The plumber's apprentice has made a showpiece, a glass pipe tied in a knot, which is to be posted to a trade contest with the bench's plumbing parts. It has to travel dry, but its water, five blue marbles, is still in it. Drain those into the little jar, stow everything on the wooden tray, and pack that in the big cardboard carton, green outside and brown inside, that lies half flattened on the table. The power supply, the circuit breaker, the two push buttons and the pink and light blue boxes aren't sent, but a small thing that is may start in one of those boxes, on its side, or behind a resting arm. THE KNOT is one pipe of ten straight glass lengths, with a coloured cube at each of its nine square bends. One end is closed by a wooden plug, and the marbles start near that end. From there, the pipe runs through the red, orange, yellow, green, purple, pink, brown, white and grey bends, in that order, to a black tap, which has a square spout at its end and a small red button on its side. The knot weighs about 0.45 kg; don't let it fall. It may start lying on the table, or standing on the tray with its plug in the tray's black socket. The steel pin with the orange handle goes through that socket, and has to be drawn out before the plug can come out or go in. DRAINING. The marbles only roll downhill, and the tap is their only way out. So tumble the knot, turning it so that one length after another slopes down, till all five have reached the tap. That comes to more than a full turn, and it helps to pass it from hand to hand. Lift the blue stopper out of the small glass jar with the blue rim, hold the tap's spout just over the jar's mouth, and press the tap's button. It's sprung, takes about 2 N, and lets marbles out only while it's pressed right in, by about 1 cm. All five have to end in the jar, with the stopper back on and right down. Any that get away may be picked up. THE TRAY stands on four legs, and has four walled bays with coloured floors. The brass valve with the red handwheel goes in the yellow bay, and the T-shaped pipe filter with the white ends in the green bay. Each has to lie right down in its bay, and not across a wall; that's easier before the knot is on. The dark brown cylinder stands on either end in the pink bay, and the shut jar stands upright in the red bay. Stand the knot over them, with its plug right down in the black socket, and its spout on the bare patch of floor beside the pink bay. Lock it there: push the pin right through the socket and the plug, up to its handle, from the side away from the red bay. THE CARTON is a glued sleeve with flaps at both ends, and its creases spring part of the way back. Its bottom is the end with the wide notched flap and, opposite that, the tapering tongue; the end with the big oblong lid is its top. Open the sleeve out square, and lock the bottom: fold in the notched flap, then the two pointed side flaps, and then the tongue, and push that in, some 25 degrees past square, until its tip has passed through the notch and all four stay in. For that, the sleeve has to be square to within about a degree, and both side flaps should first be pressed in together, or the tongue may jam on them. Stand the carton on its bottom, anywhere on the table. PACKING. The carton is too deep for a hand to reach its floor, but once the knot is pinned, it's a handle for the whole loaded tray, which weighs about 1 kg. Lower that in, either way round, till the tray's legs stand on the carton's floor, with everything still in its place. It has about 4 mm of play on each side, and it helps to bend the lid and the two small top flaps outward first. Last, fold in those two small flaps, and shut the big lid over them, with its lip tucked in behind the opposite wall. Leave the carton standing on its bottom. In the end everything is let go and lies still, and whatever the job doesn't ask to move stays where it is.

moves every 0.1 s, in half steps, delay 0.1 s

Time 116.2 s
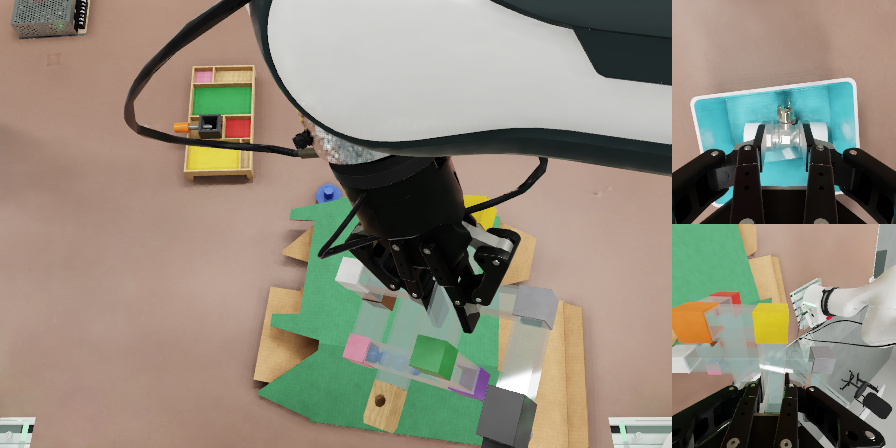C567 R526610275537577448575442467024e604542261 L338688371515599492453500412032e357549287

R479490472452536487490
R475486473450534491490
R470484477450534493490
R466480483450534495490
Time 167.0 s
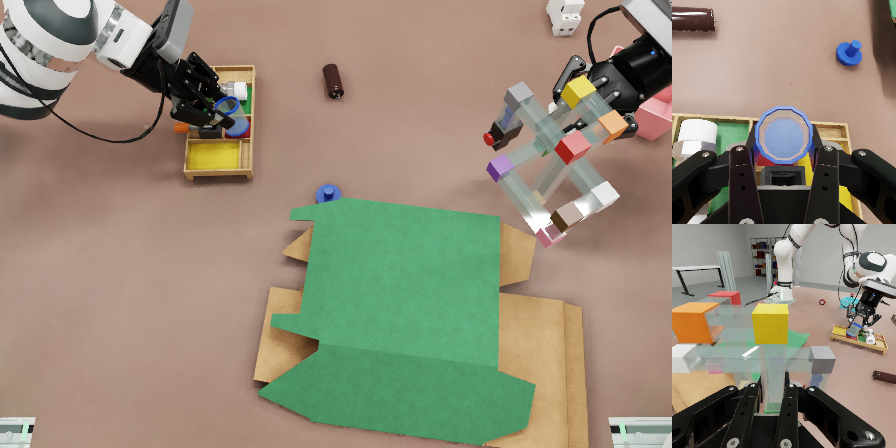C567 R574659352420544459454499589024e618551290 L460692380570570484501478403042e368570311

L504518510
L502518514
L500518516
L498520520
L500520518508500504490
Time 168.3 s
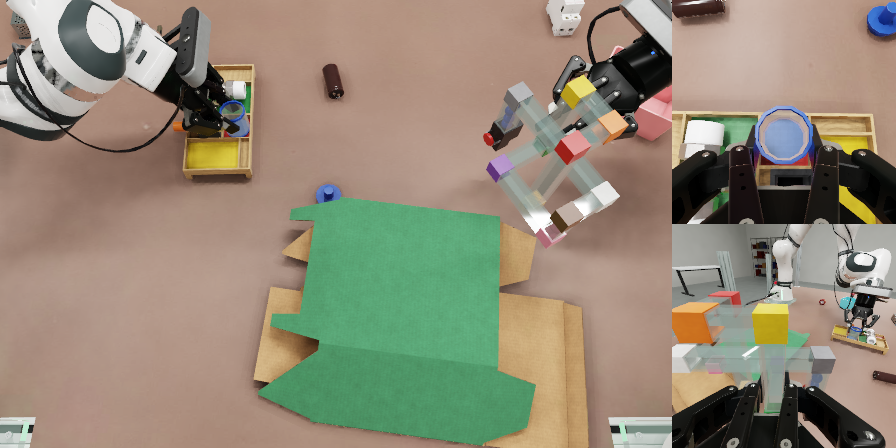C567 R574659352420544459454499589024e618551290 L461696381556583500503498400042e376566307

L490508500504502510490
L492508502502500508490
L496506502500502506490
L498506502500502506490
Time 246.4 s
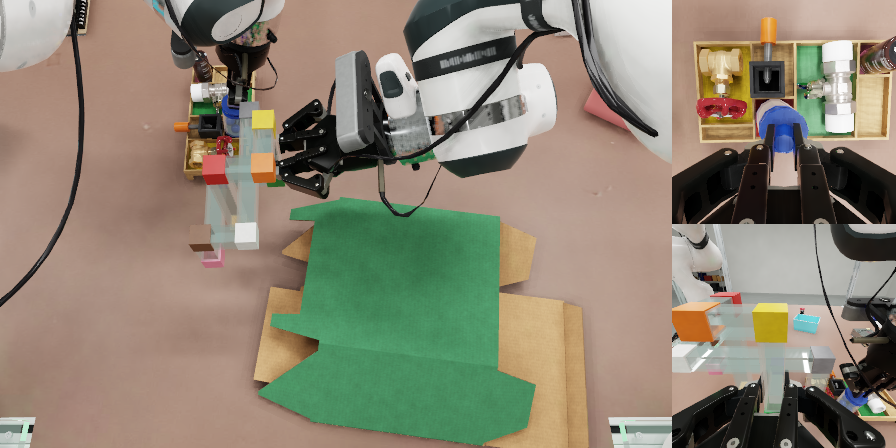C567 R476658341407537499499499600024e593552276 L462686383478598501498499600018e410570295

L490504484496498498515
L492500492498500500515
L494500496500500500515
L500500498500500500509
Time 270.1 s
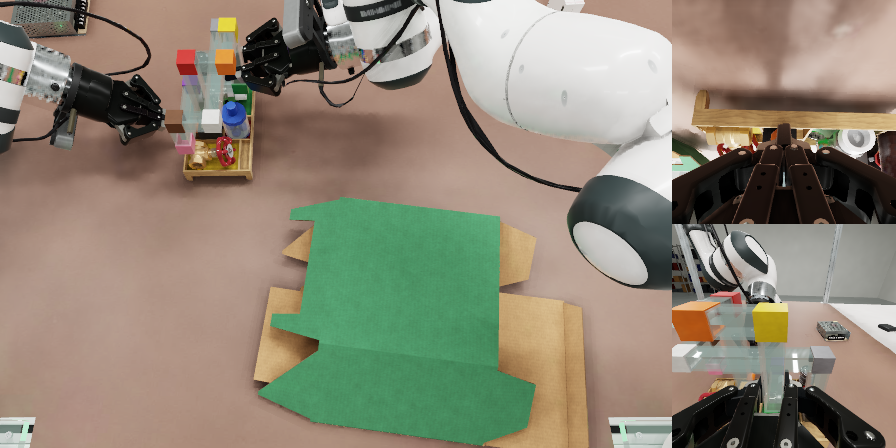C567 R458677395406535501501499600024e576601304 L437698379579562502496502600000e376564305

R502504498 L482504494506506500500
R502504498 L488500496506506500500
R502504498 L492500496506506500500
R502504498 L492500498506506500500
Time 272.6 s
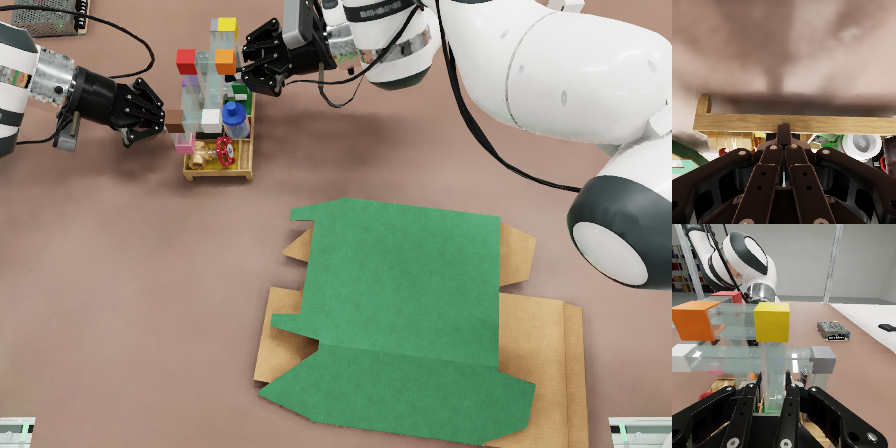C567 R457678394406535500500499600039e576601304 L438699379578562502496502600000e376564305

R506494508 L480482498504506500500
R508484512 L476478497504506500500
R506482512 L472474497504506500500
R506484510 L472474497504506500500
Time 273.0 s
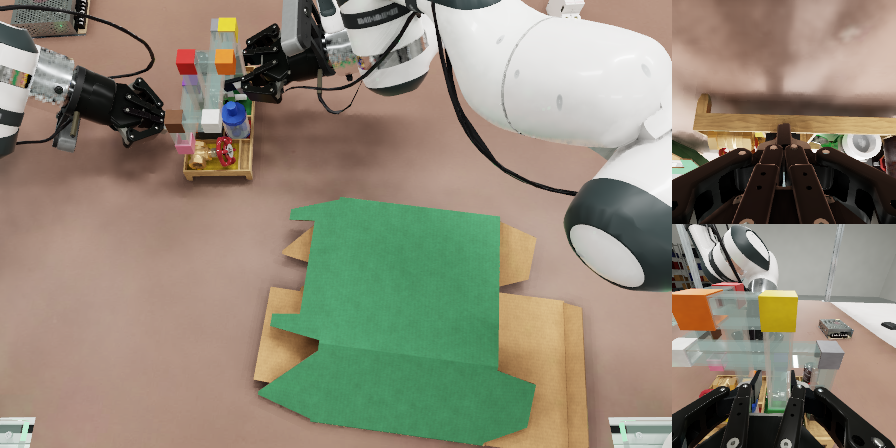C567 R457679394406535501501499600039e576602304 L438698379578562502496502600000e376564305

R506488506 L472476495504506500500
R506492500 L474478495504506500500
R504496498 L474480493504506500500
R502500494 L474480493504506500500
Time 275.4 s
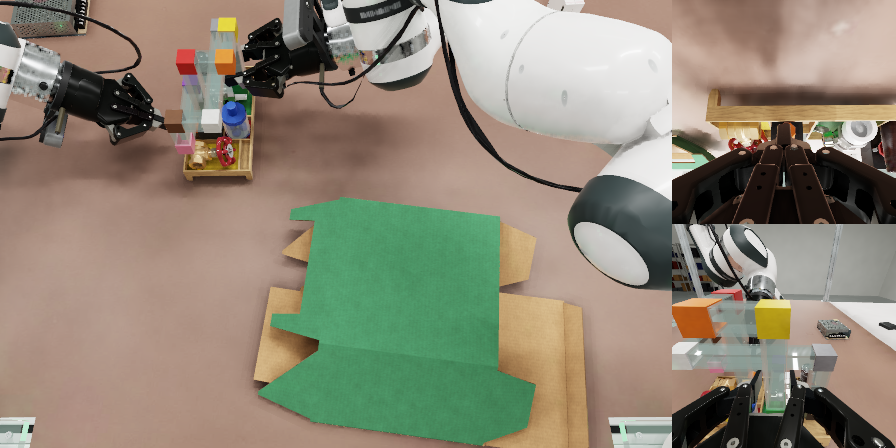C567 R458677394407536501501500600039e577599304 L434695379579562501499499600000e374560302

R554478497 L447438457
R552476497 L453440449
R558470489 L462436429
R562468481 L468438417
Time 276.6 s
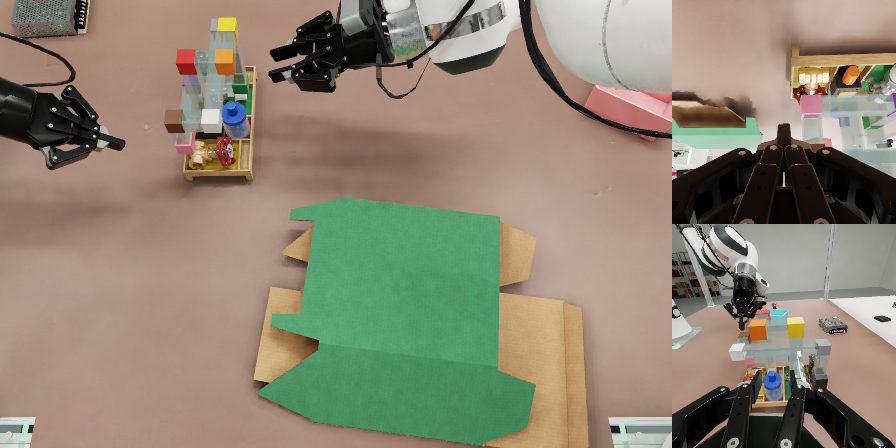C567 R480663386407538499504510599039e587573298 L425672352578562501501496600000e372542273

R530432489462510497500 L557470439526518501500
R522446494466508497500 L555480455524514499500
R520442498464510497500 L567486463526516501500
R520438498462510497500 L573488468530516501500
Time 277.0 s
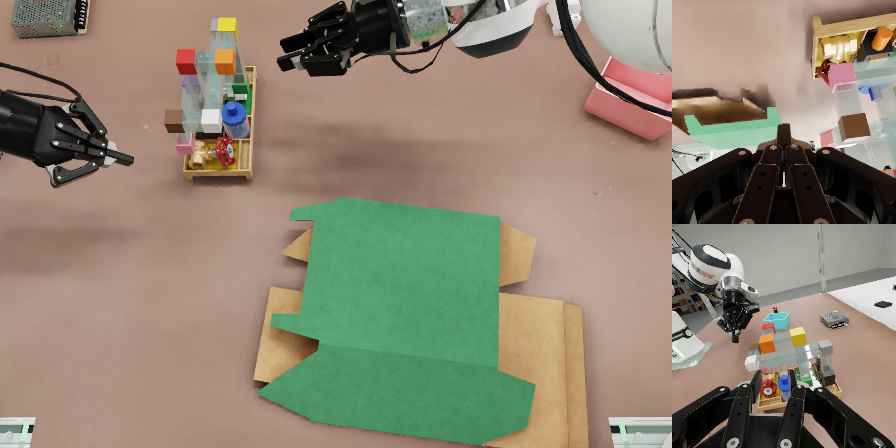C567 R483654384408539497508527596039e590566294 L432669345578562500511486598000e373539265

R518446498466510497500 L567490475530514501500
R520440500464510497500 L575488472532516501500
R522436498462510497500 L579488470534518501500
R520442498466510499500 L569486473530516501500
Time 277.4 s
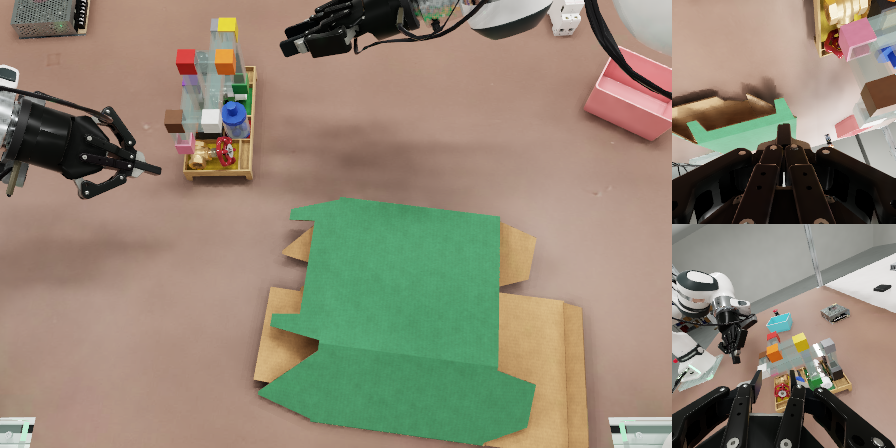C567 R485646382409540494513544589039e593563292 L444668341578562502521471594000e376539262

R522436500464510499500 L575486472532518501500
R522434498462510497500 L577484470534520501500
R520440500466510497500 L571486474530518501500
R520438500466510497500 L577486472530518501500
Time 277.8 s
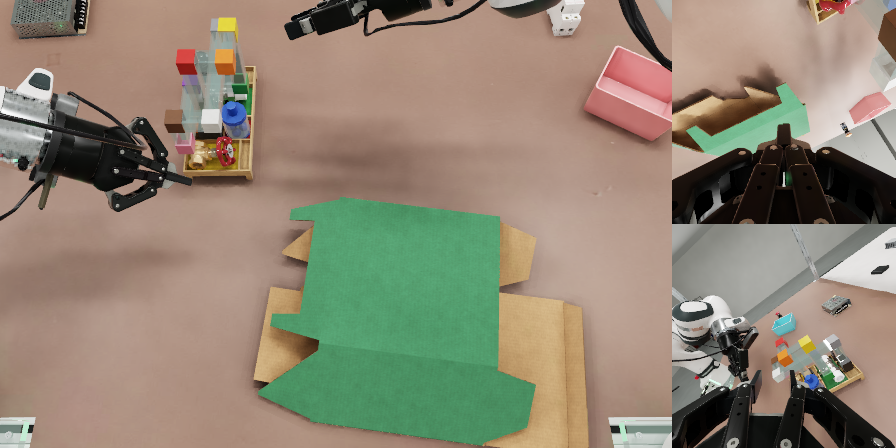C567 R488638381409540491518559579039e596559290 L455667336578563502531458585000e378538260

R522438498464510497500 L581484474532518499500
R520444498466510497500 L576484480530516499500
R528448499464510495500 L584482480532518499500
R534454497462512495500 L590480482532520499500
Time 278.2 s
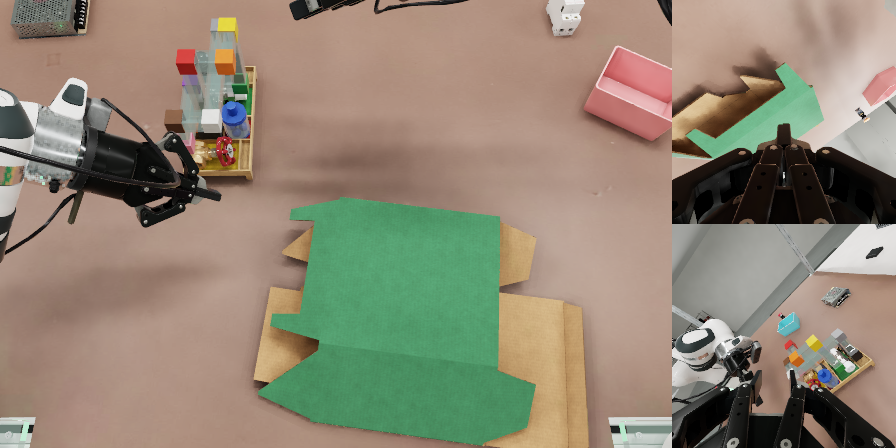C567 R491630380409540488522571566039e599556288 L465667330578563503540447574000e380538258

R534460497466510495500 L586482486530518499500
R542470493466510495500 L592484484530520499500
R550476489464510493500 L596490482530520499500
R550482487466510493500 L590494486528518499500
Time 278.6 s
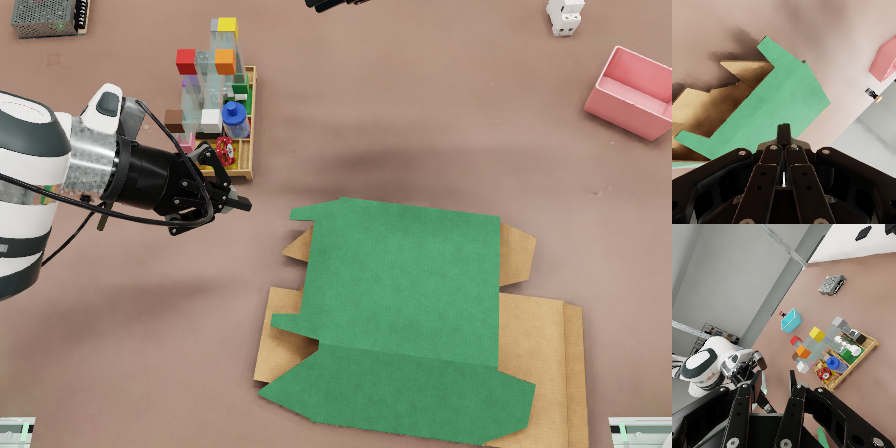C567 R496626378410540485528581551039e602554286 L476664326578562504548436559000e382538257

R554486485466512493500 L596498484526520499500
R558488483464512493500 L602502484528520499500
R554490483466510493500 L598504488526518499500
R558490483466510493500 L602504486526520501500
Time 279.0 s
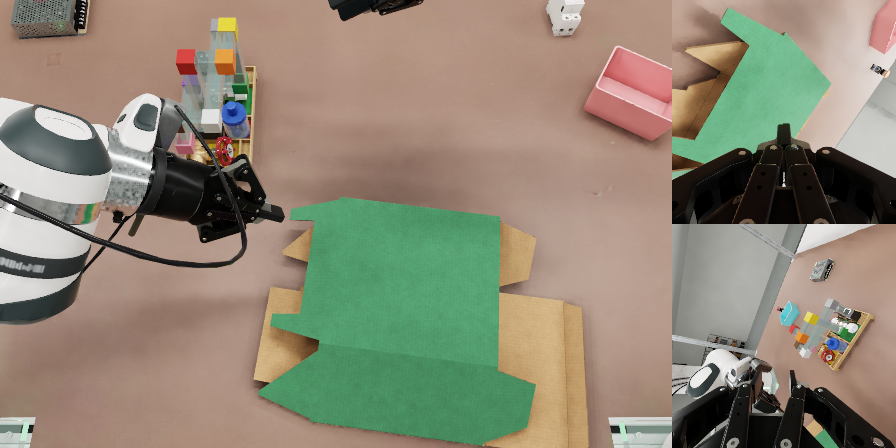C567 R504626375410541482533588534039e605551284 L488662321578562505554428543000e385539258

R560488485464512493500 L606504482526520501500
R556488487466512493500 L600504486524520499500
R558488485466512491500 L604504484524520499500
R558488485466512491500 L606506484524520499500
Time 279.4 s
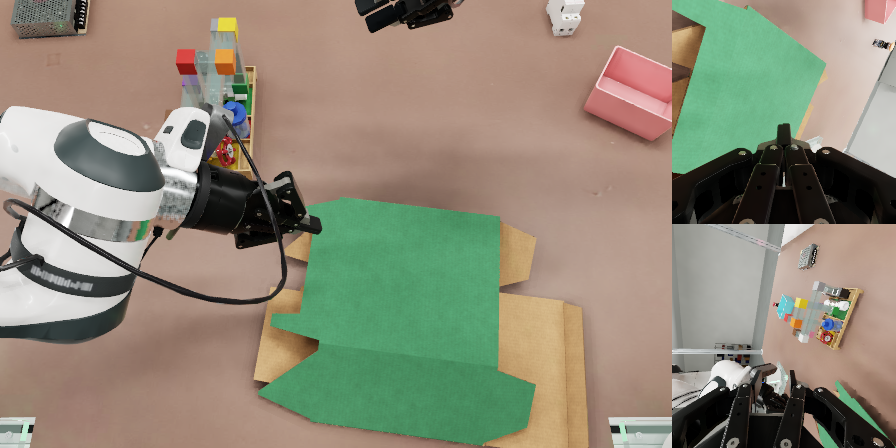C567 R512626371411541479538591516039e609549282 L500661317578562504560424525000e389541261

R554486485468512491500 L602506486522518498500
R560486485466512491500 L608514486520516500500
R564486483462512489500 L610520488518516500500
R554486489468512491500 L594522496514510498500
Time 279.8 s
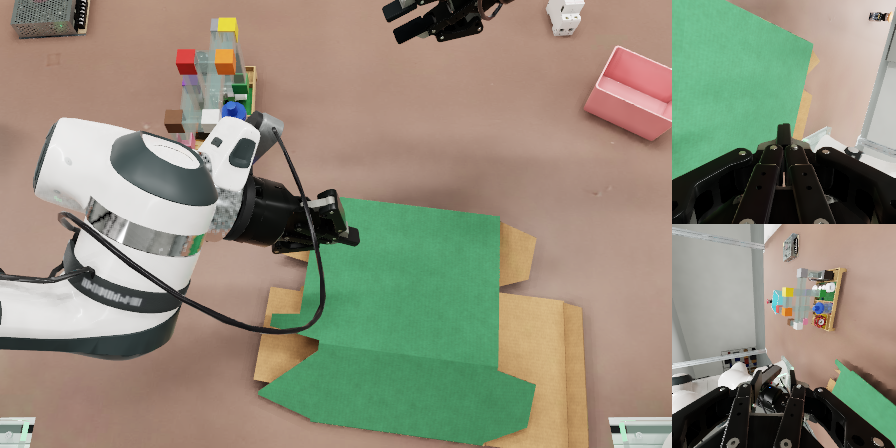C567 R521626367412541476543590497039e612546280 L512661313578563503562422508000e395544265

R560486487464512489500 L586530502510506498500
R566488483460514487500 L580538508506504498500
R576488480456516485500 L560532513
R582486480454518483500 L544526515
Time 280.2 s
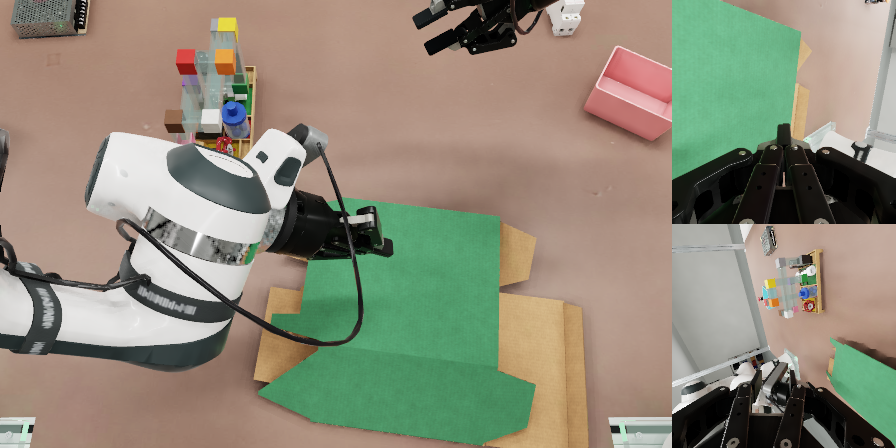C567 R530626363413542473548585477039e616545278 L522663310578562502562422501000e400547270

R586484478454518483500 L530518517
R586484478452518483500 L520510516
R584484478452518483500 L518506514
R582486480452518481500 L516506512
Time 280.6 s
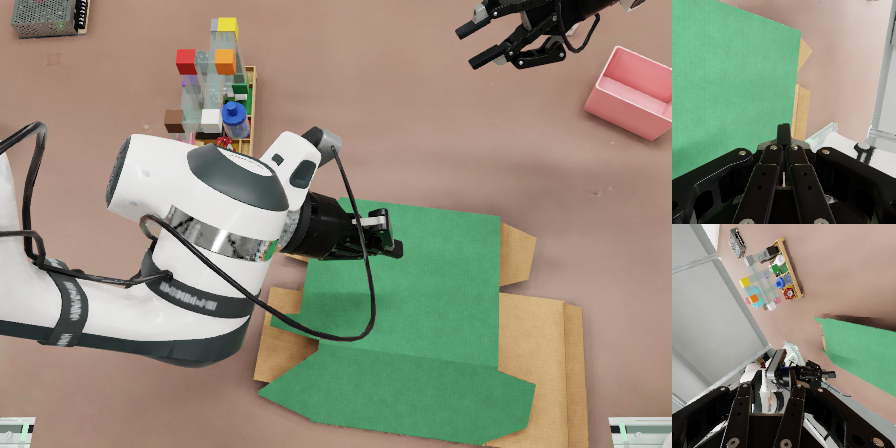C567 R543626358415542469552571453039e621543275 L524665311578562502562422501000e403549272

R582488480454518481500 L516508510
R580488482454518479500 L512508506
R558486491468514485500 L508508504
R552486495472514485500 L504504502
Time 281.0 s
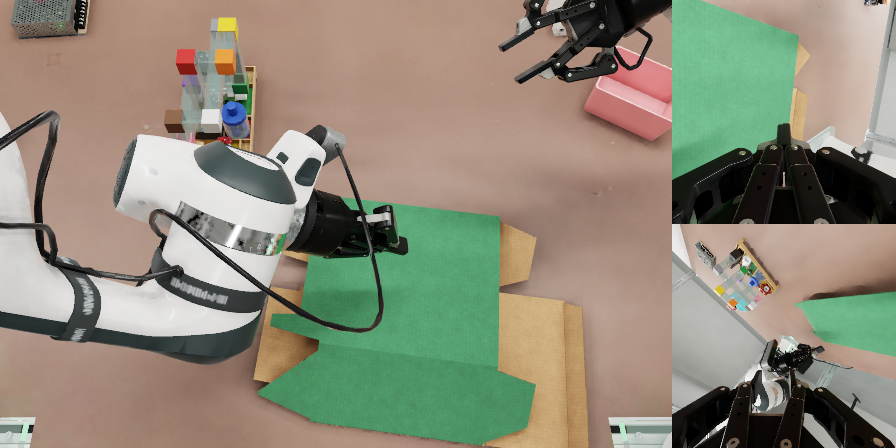C567 R555626353416542465554552434039e624541273 L525666313579562503562421502000e404550273

R548486497476512485500
R546488495476512485500 L498496500
R538486501482510490500 L496494498
R534488503484510492500 L496496498
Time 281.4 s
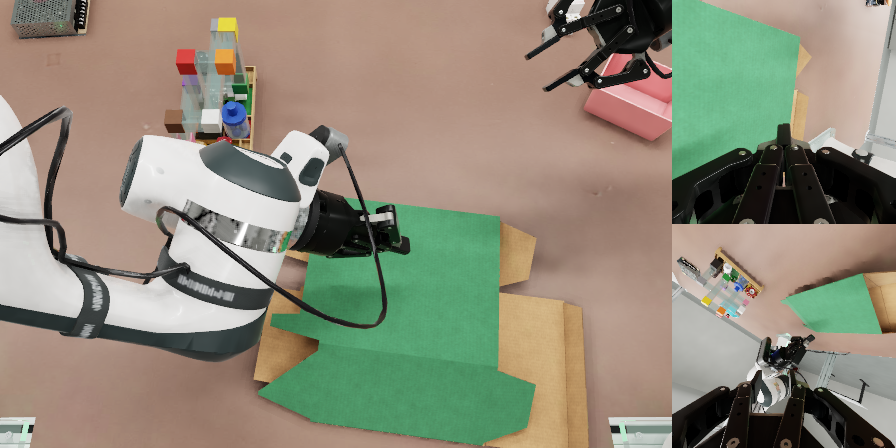C567 R561625350417542463554540426039e626541271 L526666313579562503562421503000e404551274

R530490507486510492500 L496496498
R528492507486508490500 L496496498
R526492509488508492500 L496496498
R524490509490508492500 L496496498
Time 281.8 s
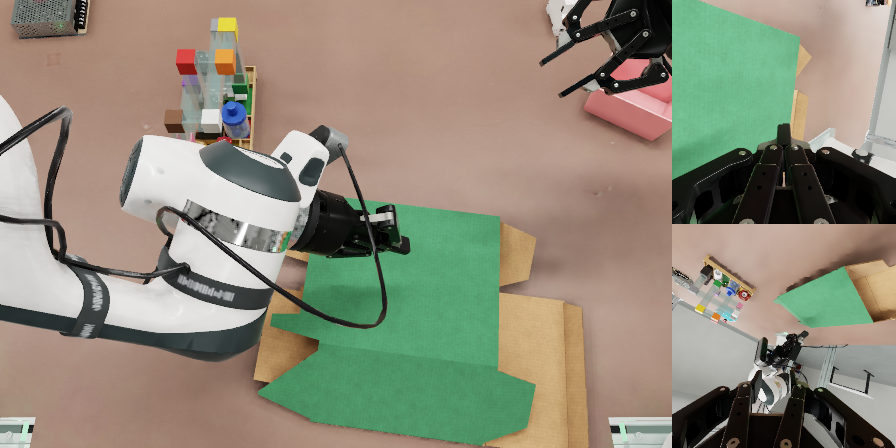C567 R565626349418542462553532421039e627541271 L526666313579562503562421503000e404551274

R524490511490508492500 L496496498
R526490509490506492500 L496496498
R520488510494506494500 L496496498
R516488514498504496500 L496496498
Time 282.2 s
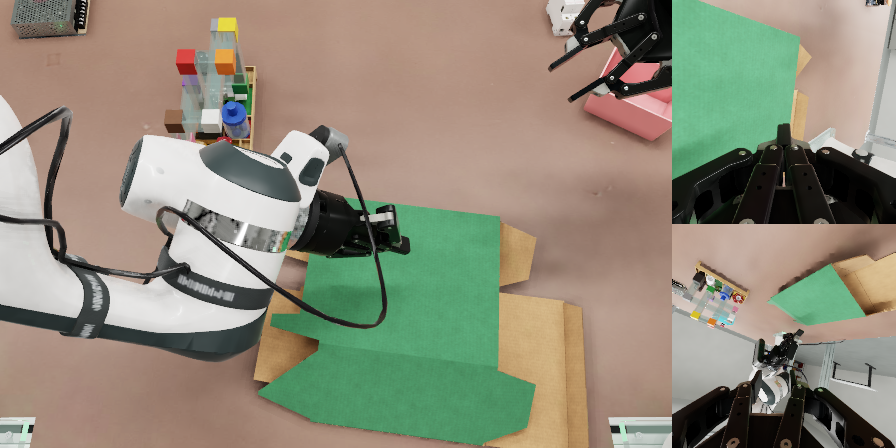C567 R567626348418542460552525419039e628541271 L526666313579562503562421502000e404551274

R510488516 L496496498
R508488516 L496498498
R508488518 L496500496
R508488518 L494502496
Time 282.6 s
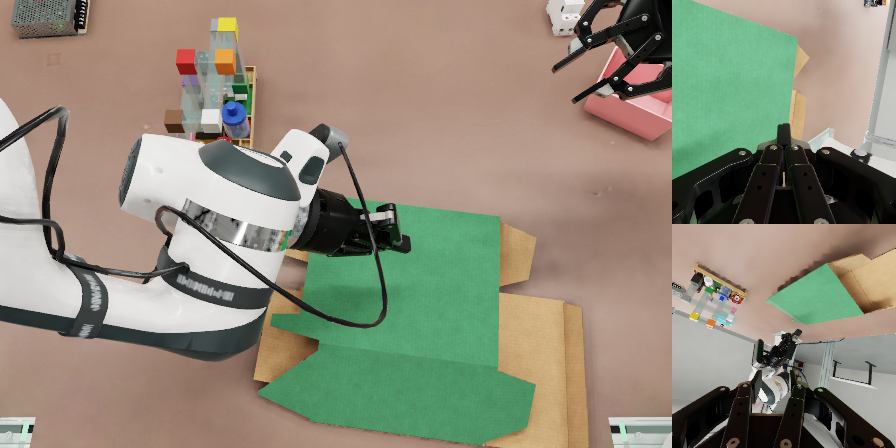C567 R567626347418542460552525418039e628540271 L526665313579562503561421502000e404551274

R508488518 L494502496
R506490516 L496500498
R502494512
R498500506
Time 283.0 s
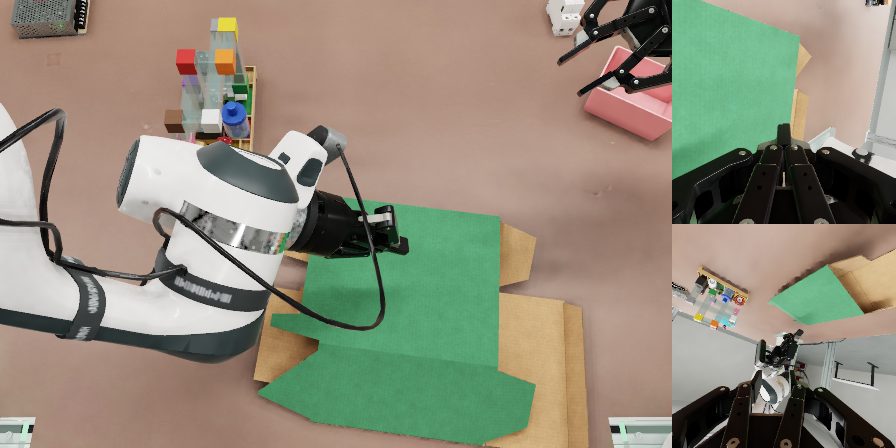C567 R569624349418543462551525418039e628540270 L525666313578562503562421502000e404551274

R496504502
R496506500
R496506500
R498506502
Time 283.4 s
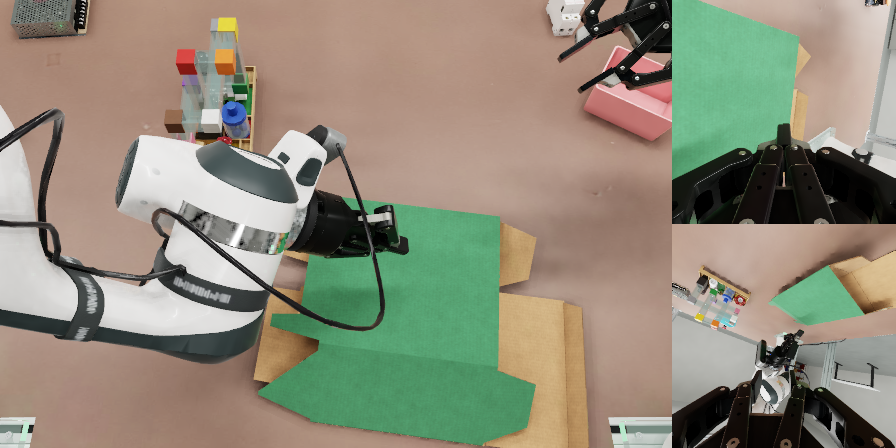C567 R568624349418543462552525418039e628540270 L525665313579562503562421502000e404550273

R500506502
R500506504
R500504502
R500504502
R500504502
R500504500
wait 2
R514516494486506492500
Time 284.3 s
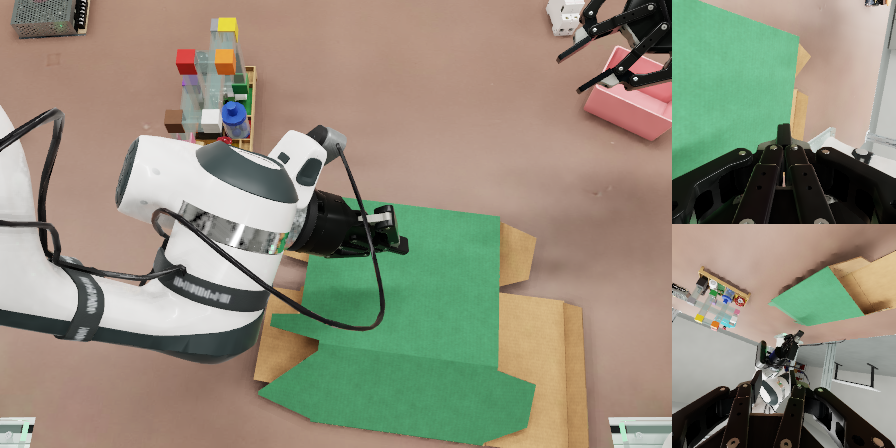C567 R568625349418543462551525418039e628540271 L525665313579562503562421502000e404550273

R526530489472510485500
R532552487462514479500
R530568487458516477500
R526580489457518475500
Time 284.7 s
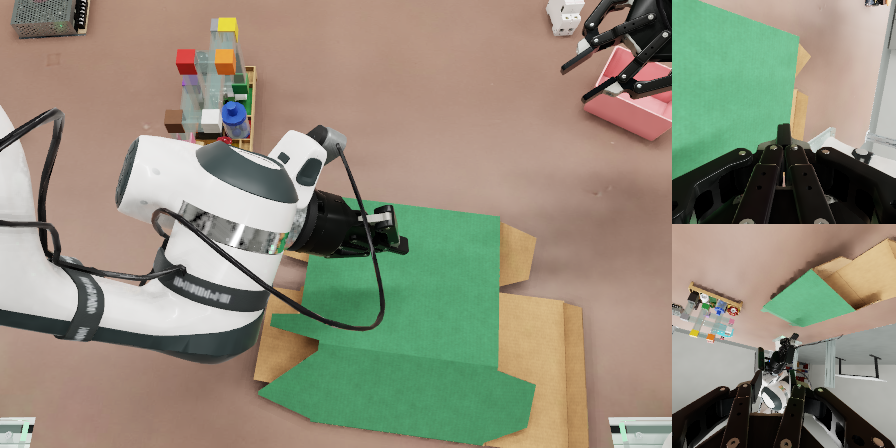C567 R572630348420545460548507412039e627541273 L525665313579562503562421502000e404550273

R522586488455518475500
R520588490455518473500
R520588490455516473500
R522586492455516473500
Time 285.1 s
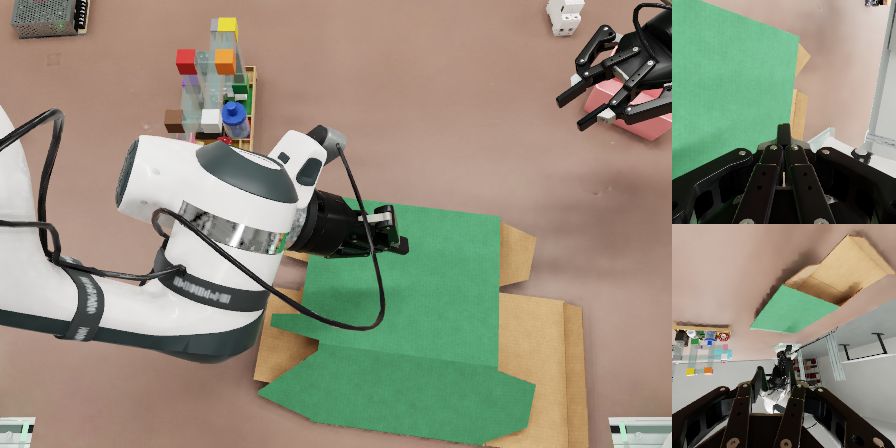C567 R575644346422546457538480410039e625544279 L525665313579562503562421502000e404550273

R522586494457516473500
R524584497457516471500
R524584499457516471500
R524582501457516471500
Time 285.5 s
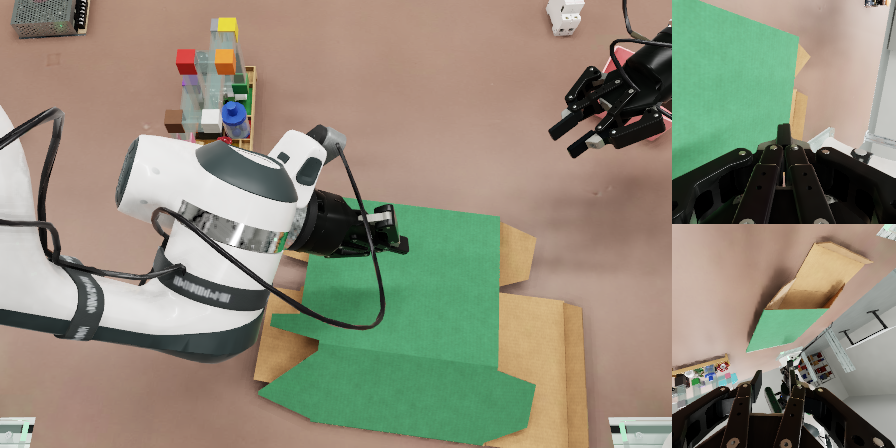C567 R577657344425546453526455415039e621548287 L525665313579562503562421503000e404550274

R524584503457516471500
R524584503457516471500
R524584503457516473500
R520582500457516473500
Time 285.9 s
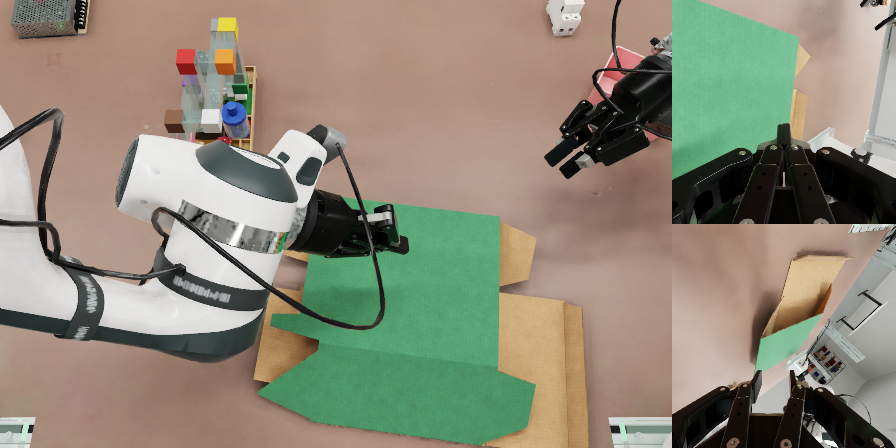C567 R580670343428546449511434425039e617555295 L525665313579562503562421502000e404550274

R514578500459516475500
R508552502470512483500
R494538500476510489500e489532532
R484526498482510494500e492522520
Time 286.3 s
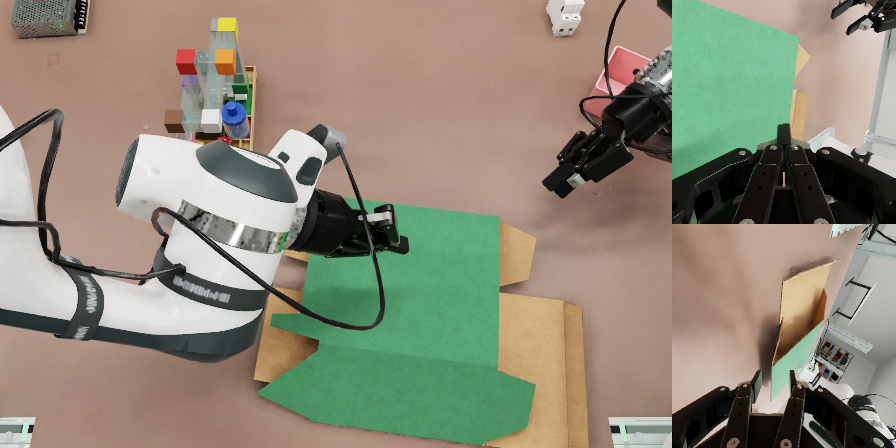C567 R583682341431546445498422438039e614561301 L525665313579562503562421502000e404550274

R476520497486510496500
R478516500490510498500
R478514500494508500500
R478510500496506500500
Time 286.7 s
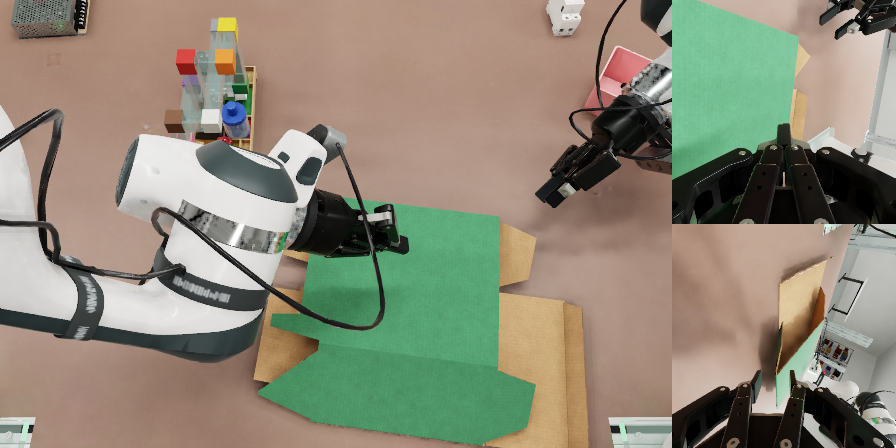C567 R581686339431544443495418443039e612564303 L525665313579562503562421502000e404550274

R478508500498506500500
R478508500500506500500
R478508498500506500500
R478508496500506500500
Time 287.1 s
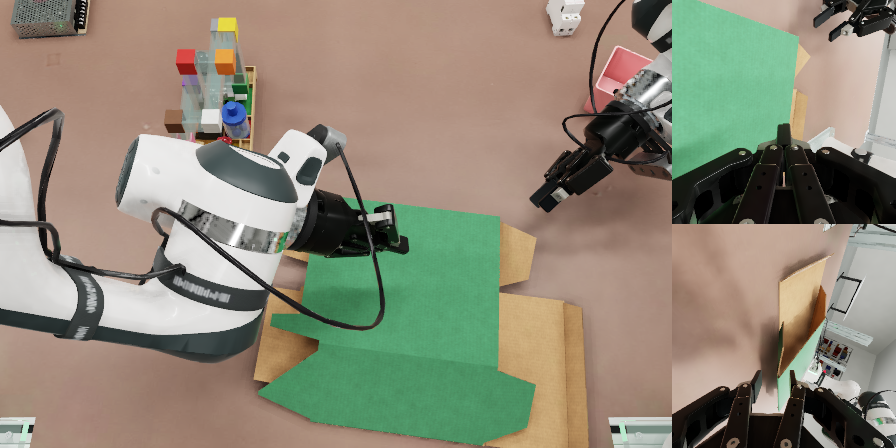C567 R579687338431544443494417444039e612565304 L525665313579562503562421502000e404550274

R480506494500506500500
R482502498500506500500
R486500500500506500500
R486498502500506500500
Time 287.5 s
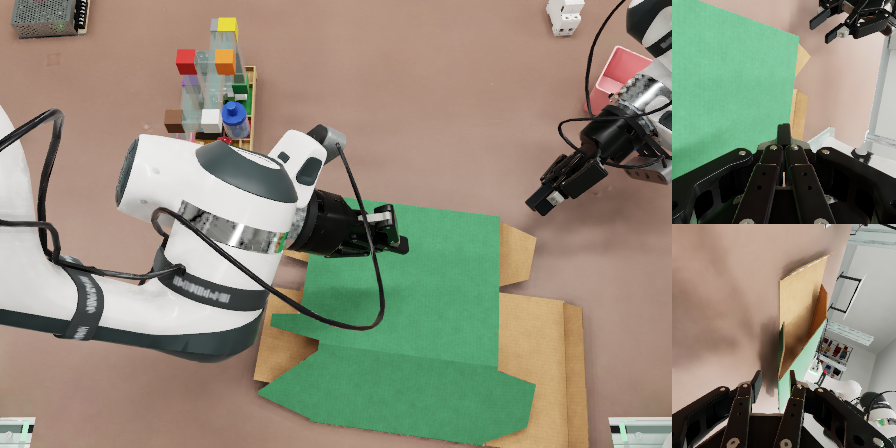C567 R578688337431543442494417445039e612565304 L525665313579562503562421502000e404550274

R488498502
R488498502
R490498500
R496498500
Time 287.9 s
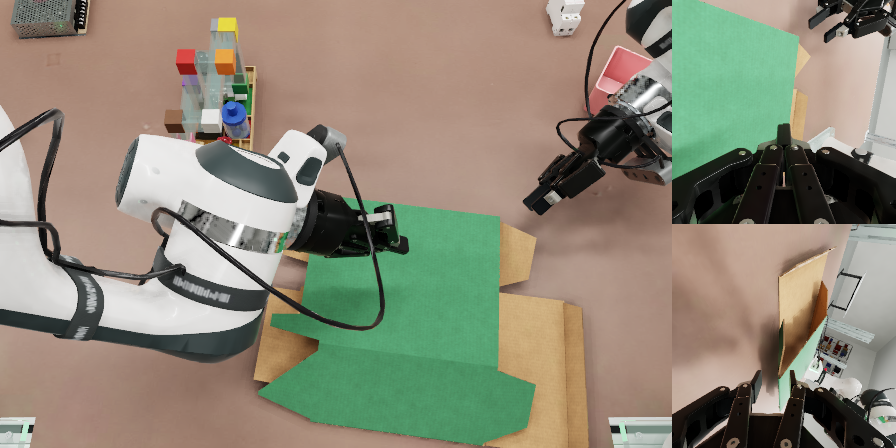C567 R577688337429543444493417445039e611565304 L525665313579562503562421502000e404550274

hold
hold
hold
hold
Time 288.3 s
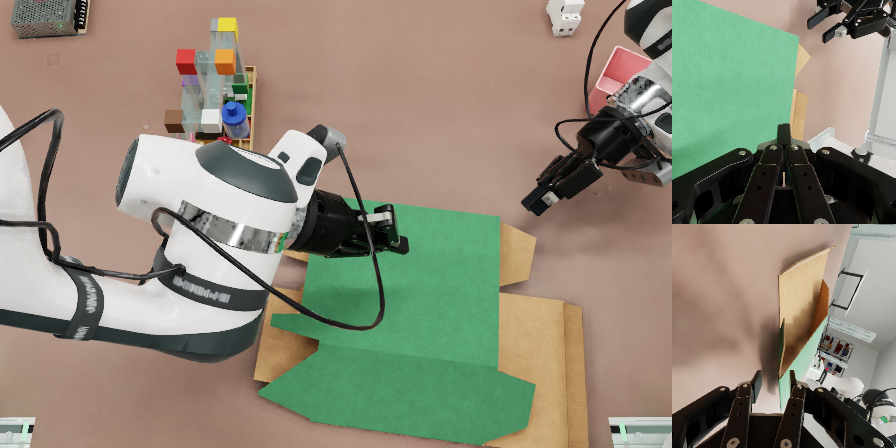C567 R577688337429544444492417445039e610565304 L525665313579562503562421502000e404550274

hold
R498496498
R498496498
R498496498
R498496498
R488502490
R476510481
R459522469
R447532459504498500500
